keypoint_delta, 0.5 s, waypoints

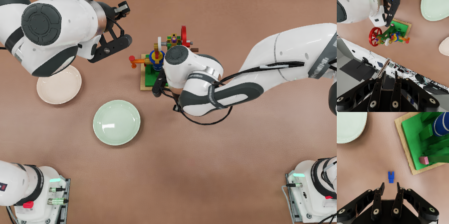R 45 975 372, 9 99 -4, 36 1 93, 44. L -160 609 512, 17 73 66, -90 39 -19, 32. Camera 1039, -2 94 33, 100 2 0

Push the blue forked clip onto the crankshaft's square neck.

R506498497505501505501500497 L501500500493502499502499501
